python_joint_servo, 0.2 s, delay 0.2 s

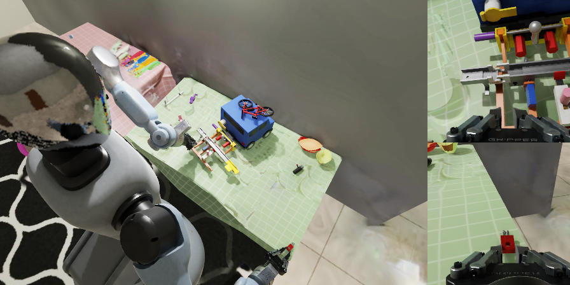R joints -106 35 24 94 58 19 13, 335 -492 13, 85 -13 -51, -16 -99 -2, 17. L joints -15 -50 88 -118 -111 2 -70, 427 118 92, 56 3 -83, -23 -96 -18, 16. Camera -15 -393 1122, 41 36 -84, 67 -75 0
right.servo_j([-1.842, 0.619, 0.425, 1.648, 1.017, 0.339, 0.223])
right.gripper.move(0.017)
left.servo_j([-0.265, -0.868, 1.527, -2.064, -1.931, 0.034, -1.221])
left.gripper.move(0.016)

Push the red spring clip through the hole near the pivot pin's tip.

right.servo_j([-2.054, 0.492, 0.564, 1.787, 0.958, 0.359, 0.291])
right.gripper.move(0.000)
left.servo_j([-0.324, -0.696, 1.538, -2.046, -1.900, 0.159, -0.859])
left.gripper.move(0.014)
